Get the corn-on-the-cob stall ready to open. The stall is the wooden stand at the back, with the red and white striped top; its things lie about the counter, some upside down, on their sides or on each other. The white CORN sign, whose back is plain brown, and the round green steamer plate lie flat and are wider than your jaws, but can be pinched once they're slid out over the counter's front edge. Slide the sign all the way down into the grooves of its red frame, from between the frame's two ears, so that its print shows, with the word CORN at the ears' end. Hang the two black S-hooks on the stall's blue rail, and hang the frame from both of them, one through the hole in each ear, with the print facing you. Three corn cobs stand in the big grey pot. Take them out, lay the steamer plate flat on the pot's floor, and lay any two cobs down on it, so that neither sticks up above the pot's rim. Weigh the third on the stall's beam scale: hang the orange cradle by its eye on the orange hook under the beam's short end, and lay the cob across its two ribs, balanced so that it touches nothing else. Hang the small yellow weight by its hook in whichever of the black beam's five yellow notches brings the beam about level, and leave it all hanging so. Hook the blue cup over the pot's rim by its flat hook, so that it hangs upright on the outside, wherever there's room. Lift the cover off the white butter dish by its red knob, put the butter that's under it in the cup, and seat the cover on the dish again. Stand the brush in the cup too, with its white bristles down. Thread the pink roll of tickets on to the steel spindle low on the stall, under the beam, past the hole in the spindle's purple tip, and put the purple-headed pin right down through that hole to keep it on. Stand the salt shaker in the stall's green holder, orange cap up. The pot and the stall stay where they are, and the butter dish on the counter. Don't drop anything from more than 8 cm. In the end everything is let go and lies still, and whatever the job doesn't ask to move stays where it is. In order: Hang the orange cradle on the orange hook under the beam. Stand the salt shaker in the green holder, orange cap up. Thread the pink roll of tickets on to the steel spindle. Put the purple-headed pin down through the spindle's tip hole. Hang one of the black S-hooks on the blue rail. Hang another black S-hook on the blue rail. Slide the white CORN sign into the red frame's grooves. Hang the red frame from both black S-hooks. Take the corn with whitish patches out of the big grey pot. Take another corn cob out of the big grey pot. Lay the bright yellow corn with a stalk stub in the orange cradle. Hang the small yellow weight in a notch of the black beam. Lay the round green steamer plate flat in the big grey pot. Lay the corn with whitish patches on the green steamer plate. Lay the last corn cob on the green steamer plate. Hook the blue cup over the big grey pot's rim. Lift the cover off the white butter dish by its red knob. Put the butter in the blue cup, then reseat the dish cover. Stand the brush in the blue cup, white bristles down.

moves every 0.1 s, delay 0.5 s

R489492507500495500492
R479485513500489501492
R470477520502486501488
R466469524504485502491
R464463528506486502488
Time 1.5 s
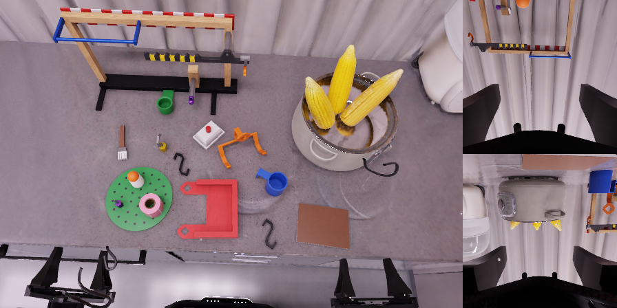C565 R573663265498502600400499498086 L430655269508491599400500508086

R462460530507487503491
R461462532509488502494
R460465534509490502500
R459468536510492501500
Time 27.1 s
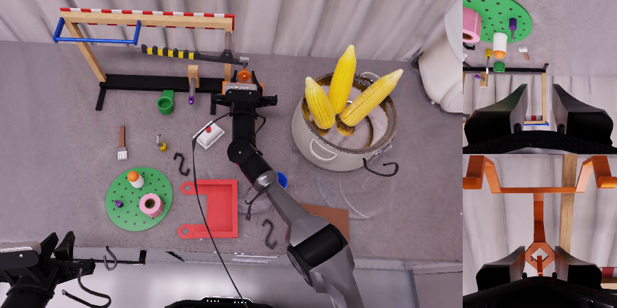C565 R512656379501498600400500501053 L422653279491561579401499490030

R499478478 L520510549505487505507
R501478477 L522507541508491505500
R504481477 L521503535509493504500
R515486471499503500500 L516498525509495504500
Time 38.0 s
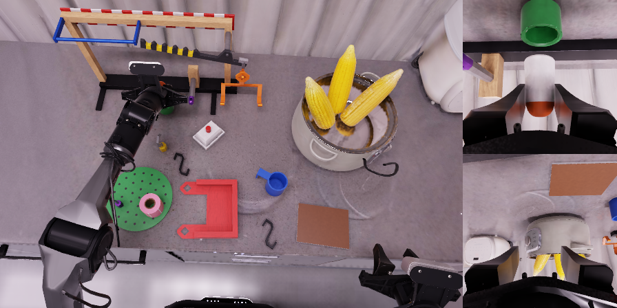C565 R583654268511557581401499514054 L458669378502559580400497505030

L505484505507502498490
L503493503504501499490
L502497502
hold
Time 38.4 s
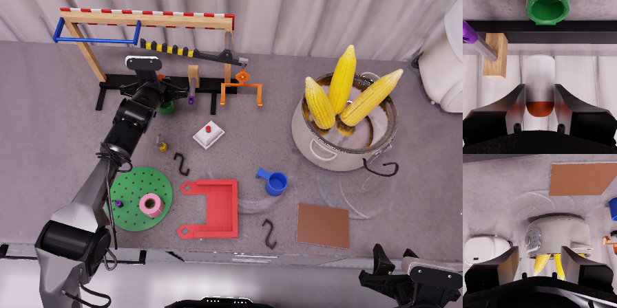C565 R583654268511557581401499514054 L459661379505553585400501506030

hold
hold
hold
L497515497495499501490
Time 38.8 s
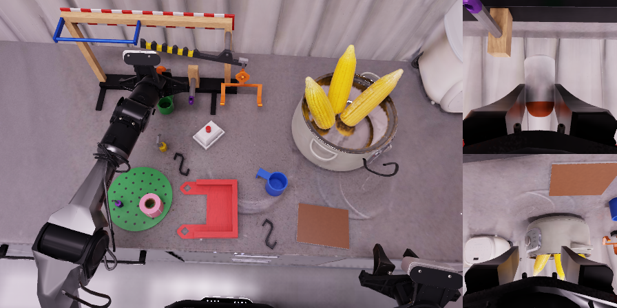C565 R583654268511557581401499514054 L461655381508546588400503508030

L495530495490498503490
L493541493486497504490
L491550491483496505490
L491550492484497504490
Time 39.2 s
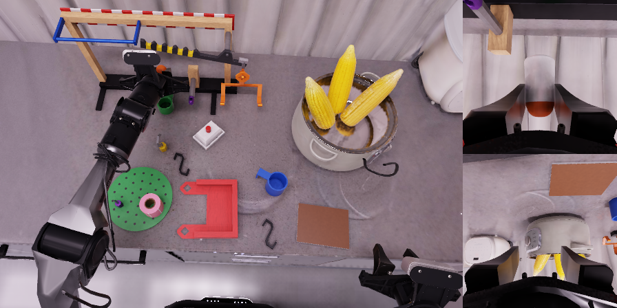C565 R583654268511557581401499514054 L461655381508546589400503508030

L492546493486497504490
L495533494490498503490
L497524495492499502490
L497519496494499502490
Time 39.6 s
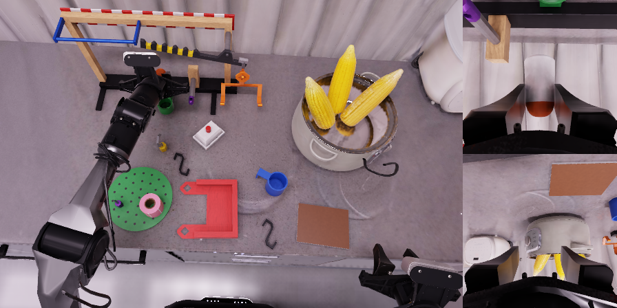C565 R583654268511557581401499514054 L460659380506551586400501506030

L497517497495499501490
L498517497495499501490
L498517497495499501490
L498514497495499501490
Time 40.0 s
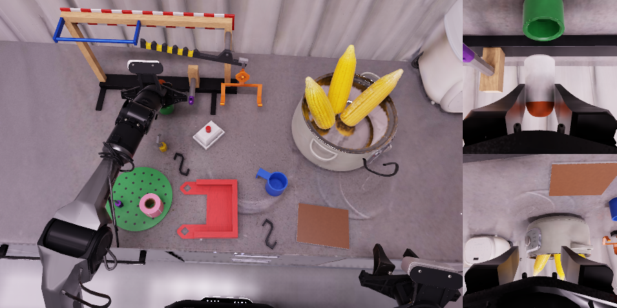C565 R583654268511557581401499514054 L458668379503558581400499504030

L498510497497500501490
L499505498
hold
L501497501
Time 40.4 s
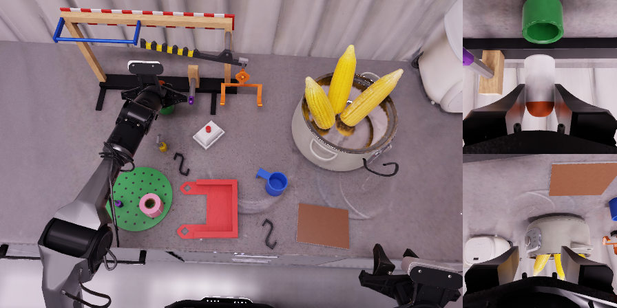C565 R583654268511557581401499514054 L458669378503559580400499504030

L501496501
L501496501
L501496501
L501496501
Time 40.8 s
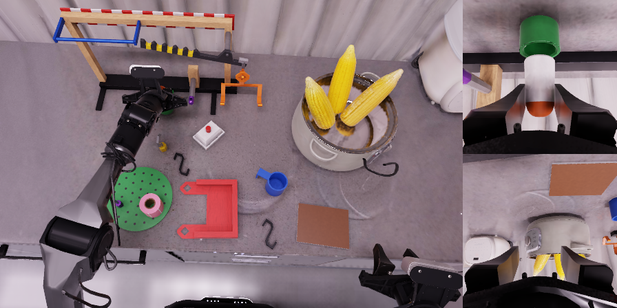C565 R583654268511557581401499514054 L457673377501563578400498504030

L501497501
L500497501
L500497501
L500498500
L500498500
hold
L500502500
L500505500
L500507500
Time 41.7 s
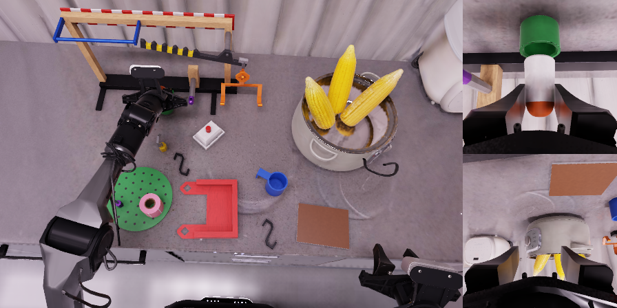C565 R583654268511557581401499514054 L457673377502562578400498504030

L499508499
L499505499
L498504499
L498503499
L498503499
L498502499
L499504500
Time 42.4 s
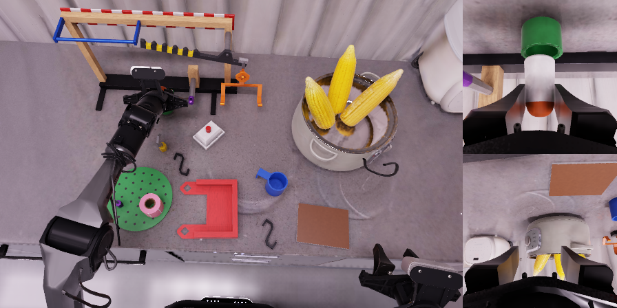C565 R583654268511557581401499514054 L458674377502562578400498505030

L500506500
L500506500
L500508500
L500509500499500501490
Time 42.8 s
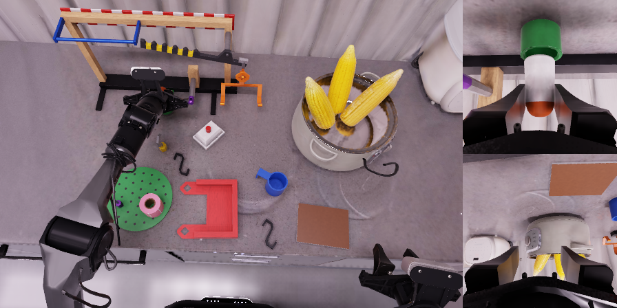C565 R583654268511557581401499514054 L458674377502562578400498504030

L500507500
L500509500
L501512500
L501511500
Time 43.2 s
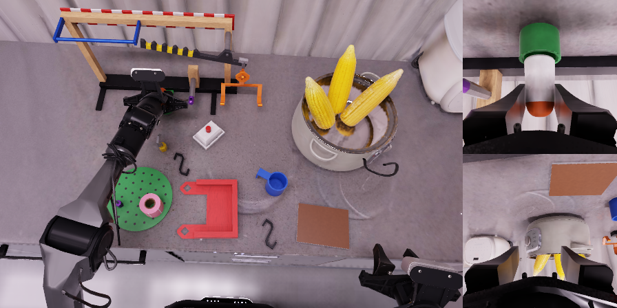C565 R583654268511557581401499514054 L457675377502562578400498504030

L501512500
L500514501
L500513501
L500512500
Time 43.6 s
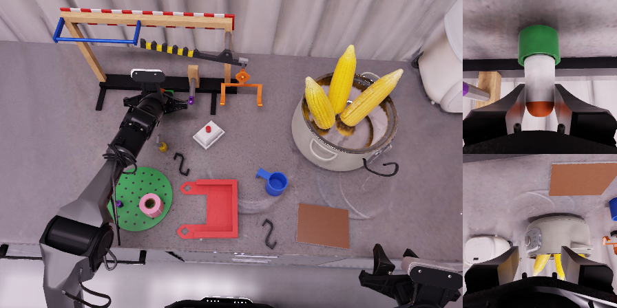C565 R583654268511557581401499514054 L457676377501562579400497504030

L501511500
L501510500
L500509500
L500509500
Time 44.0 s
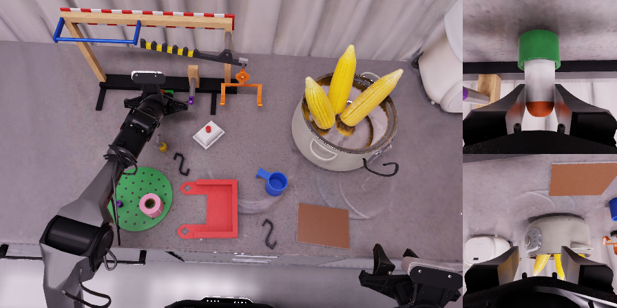C565 R583654268511557581401499514054 L457677377501562579400498504030

L500508500
L500506500
L500503500
hold
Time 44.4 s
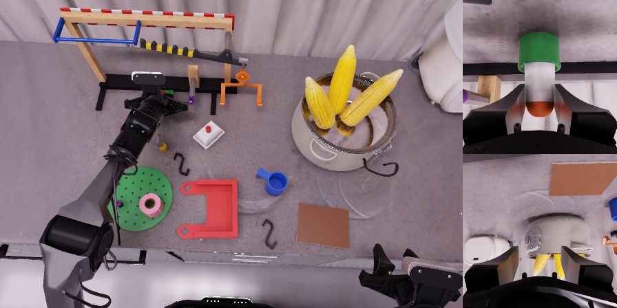C565 R583654268511557581401499514054 L457678377501561579400498504030

hold
hold
L500499500500500500514
L500499500500500500514
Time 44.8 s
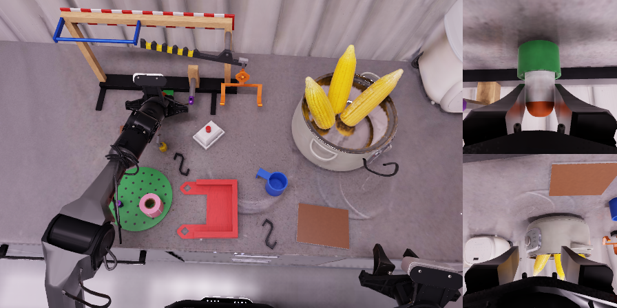C565 R583654268511557581401499514054 L457680377501562578400497504030

L500499500500500499511
hold
hold
hold
hold
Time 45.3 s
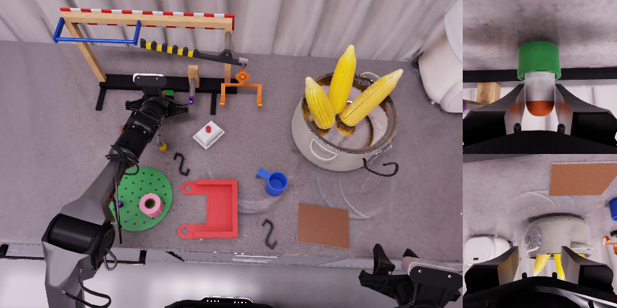C565 R583654268511557581401499514054 L457680377501562578400497504036

hold
L500484497
L500469495
L499464493499499500500
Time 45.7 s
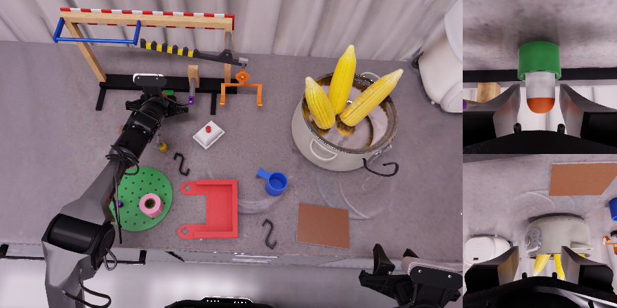C565 R583654268511557581401499514054 L457680377501563578400497504042

L497462491499498499500
L494473476493490487517
L491483461487482476517
L492494449482476468525
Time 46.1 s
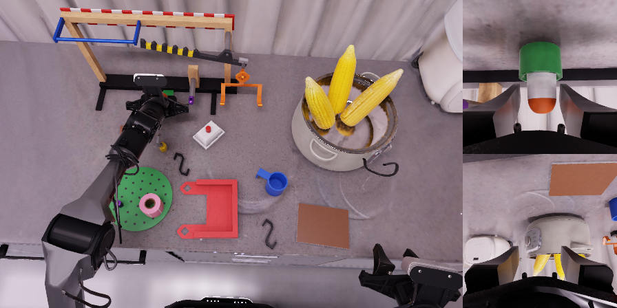C565 R583654268511557581401499514054 L457680377502563578400497504042

L493503443479473465518
L496510440477472465510
L499513438475472466500
L502514437474471467500
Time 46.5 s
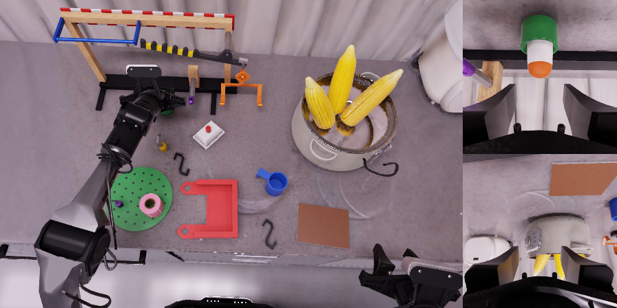C565 R583654268511557581401499514054 L457669373502565576400504499054

L503515436473471468500
L504517436472471469500
L506518436470471469500
L508519436468471470500
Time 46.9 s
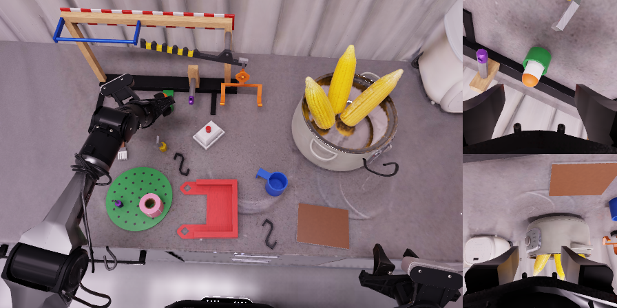C565 R583654268511557581401499514054 L453666355508580560416537461076

L511518435467471470500
L513519434466471470500
L515519432464471470500
L515523437466475474500
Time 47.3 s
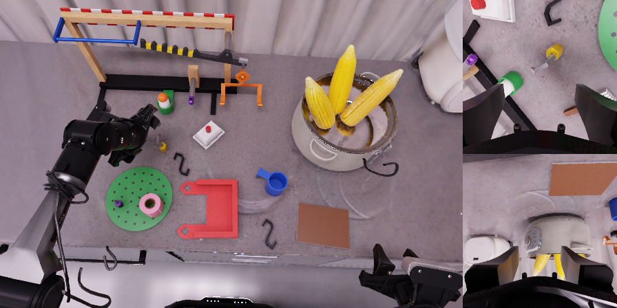C565 R583654268511557581401499514054 L451667339517587546444547431076

L514527441467479477500
L513527452472486482500
L512525461476491486500
L513519472482496489500
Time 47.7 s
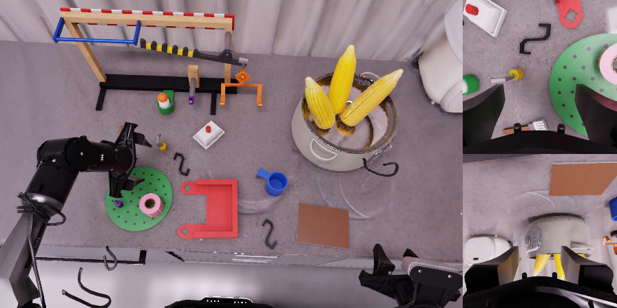C565 R583654268511557581401499514054 L451668321531590530484536408076

L512515478485499491500
L512512482487500493500
L512512483487501493500
L512512484487501493500
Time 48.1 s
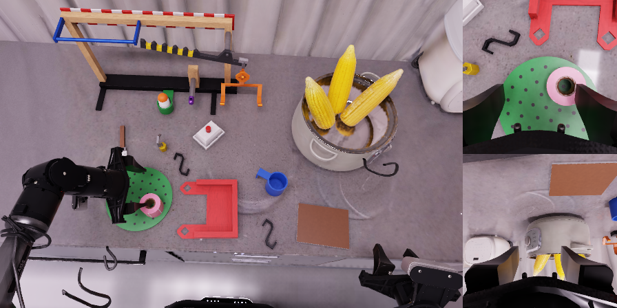C565 R583654268511557581401499514054 L450673307541589519512515402076

L512513484487501494500
L510512486488501495500
L507510489490501496500
L504506492494501498500
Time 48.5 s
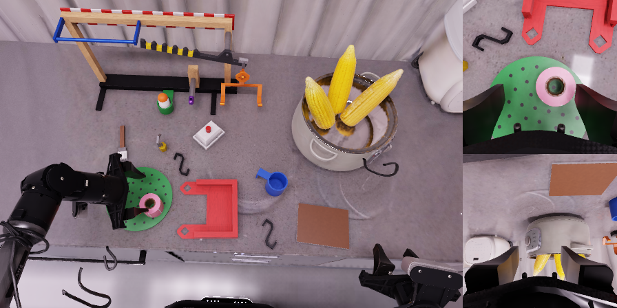C565 R583654268511557581401499514054 L450674304543589518516512402076

L502503496497501499500
L501501498
hold
hold
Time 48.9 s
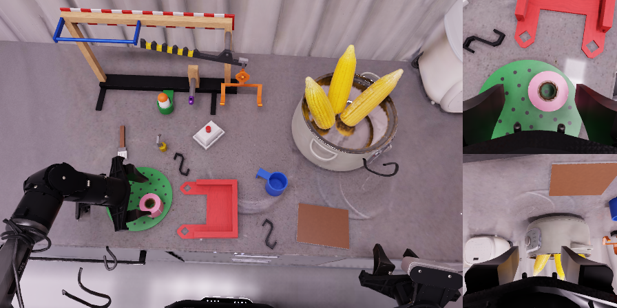C565 R583654268511557581401499514054 L452676302546588512516505401076

hold
hold
L501508500
L501515501
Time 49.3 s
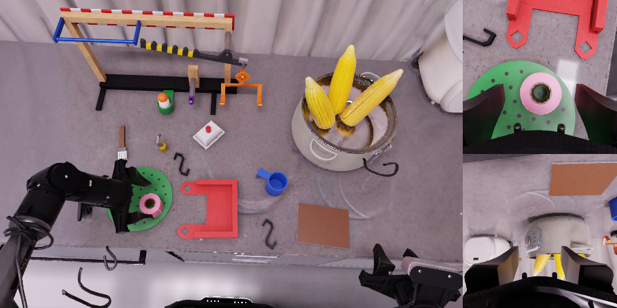C565 R583654268511557581401499514054 L453677300547588508516501401076

L501519502
L500518504
L500513504
L500510503
L500509503
L501510503
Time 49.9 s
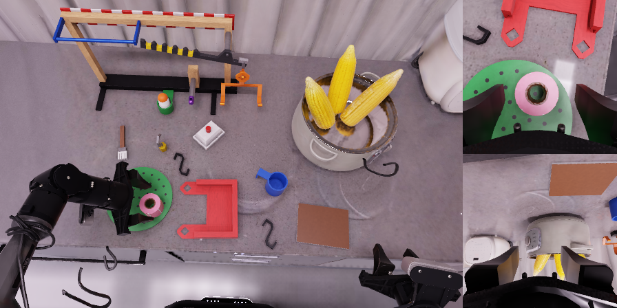C565 R583654268511557581401499514054 L453679300548588506516498401076

L501509503
L501508503
L501507503
L501505502
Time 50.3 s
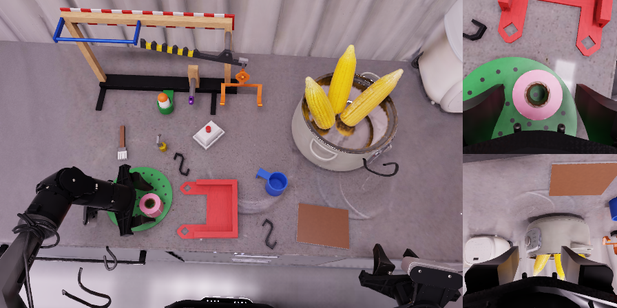C565 R583654268511557581401499514054 L453684300548588507516499401076

L501503502
L501502502
L501501502
L501501501
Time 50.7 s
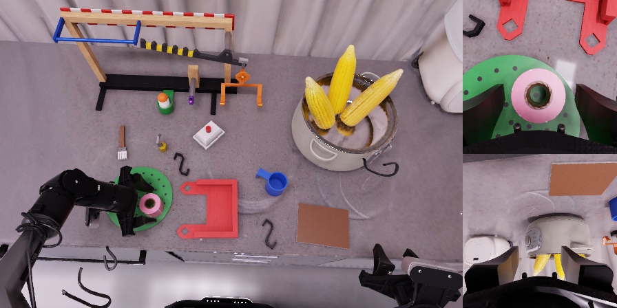C565 R583654268511557581401499514054 L453686300548588507517499401076

hold
L500501501501500501460
L500500501501500500460
L500500501501500500460
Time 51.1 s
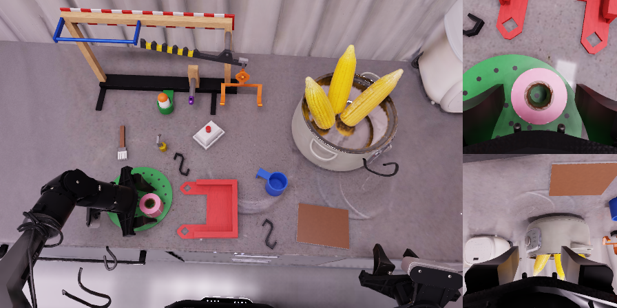C565 R583654268511557581401499514054 L453687300548588507517499401076

L500500500501500500460
L500500500500500500460
L500500500500500500460
hold
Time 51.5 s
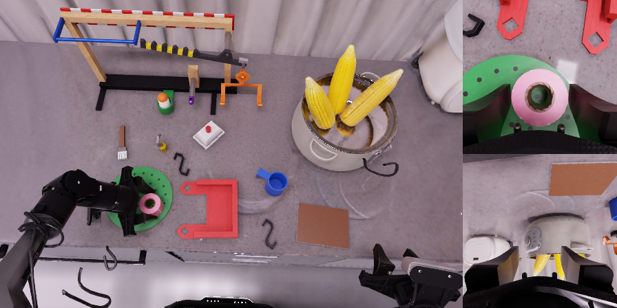C565 R583654268511557581401499514054 L453687300547588508516500401057

hold
hold
hold
L500495500
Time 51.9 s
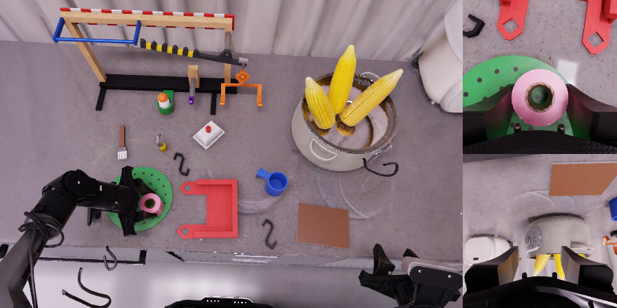C565 R583654268511557581401499514054 L454687300548588508516500401052

L500491500
L501483500
L501476500
L500472501502502502490
L499472501503504504490
L497477510509511513490
L495480518514517520490
L494480528519521526490
L493479534522522528490
L495476540525522529490
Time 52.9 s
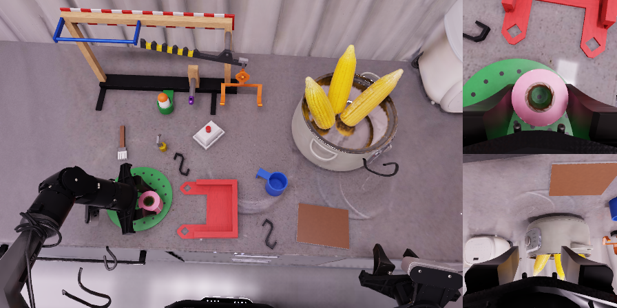C565 R583654268511557581401499514054 L454682301546588508515501401052

L497471544527523529490
L502461549530523528490
L505454552531522528490
L507449553533521528490
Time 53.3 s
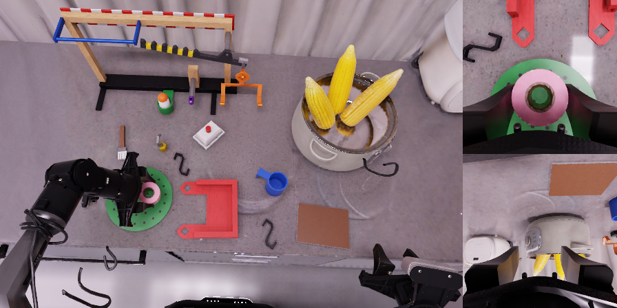C565 R583654268511557581401499514054 L454677306531594514495516401052

L509446554534520528490
L508450556535519529490
L509453558536518529490
L509464561536520531490
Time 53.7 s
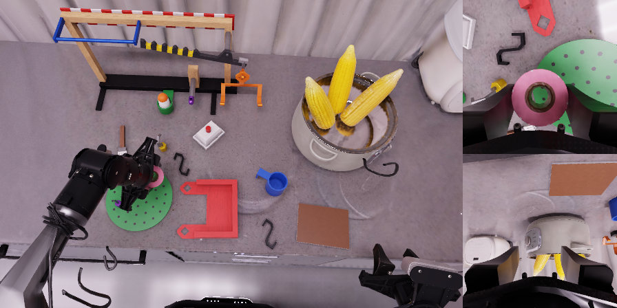C565 R583654268511557581401499514054 L457671317511594531463533413052

L511472564535521532490
L515483562532525534490
L519492558529529536490
L521497548523530534490
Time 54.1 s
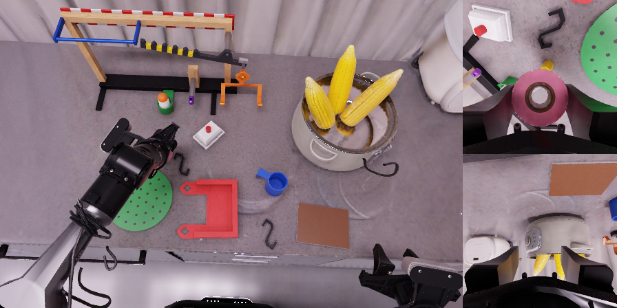C565 R583654268511557581401499514054 L462662330497584555435540435052

L523498540519530532490
L519492529515525525490
L514487521513520520490
L507476515511513513490
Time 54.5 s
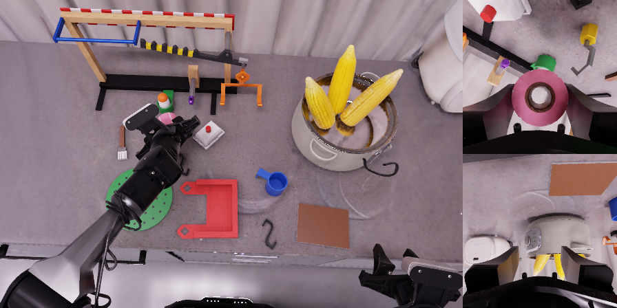C565 R583654268511557581401499514054 L468666349489561578410526466052

L502468511511507508490
L498464509510504504490
L496463508510502504490
L495463508510502504490
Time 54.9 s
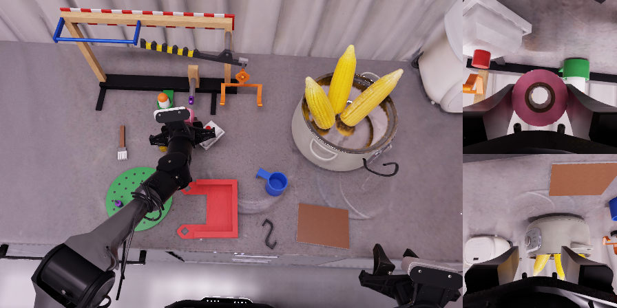C565 R583654268511557581401499514054 L476678356499552585400504496052

L496463508510502504490
L496466507509502503490
L497471505507501502490
L499480503505501501490
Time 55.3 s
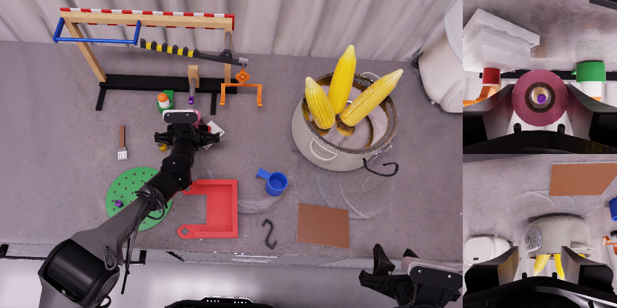C565 R583654268511557581401499514054 L478679357502552586400501501052

L500490502
L500497501
hold
hold
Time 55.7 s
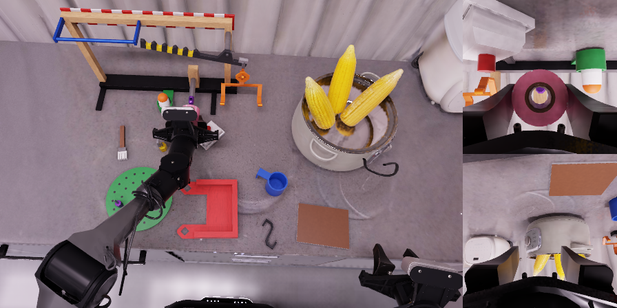C565 R583654268511557581401499514054 L477674358502547588400498503052

hold
L500512500497499500490
L500522500495499500490
L500526503495499500490
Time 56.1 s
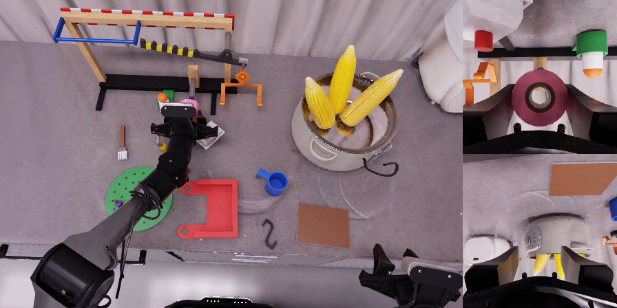C565 R583654268511557581401499514054 L477670359503544590400498504052

L500529507496500501490
L500522506497500501490
L501514503
L501508501
L501506501
L501506501
L501506500
